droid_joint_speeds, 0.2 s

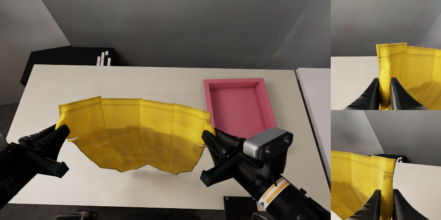R joints 61 58 -86 -25 59 47, 193 -94 497, 75 56 -35, 45 -82 -35, 12. L joints 10 51 -89 -28 70 3, 195 212 497, 85 -38 -36, -29 -91 28, 12. Camera 62 -5 887, 43 1 -90, 3 -100 0

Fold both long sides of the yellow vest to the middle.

[0.00, 0.00, 0.00, 0.00, 0.00, 0.00, 1.00, 0.00, 0.00, 0.00, 0.00, 0.00, 0.00, 1.00]
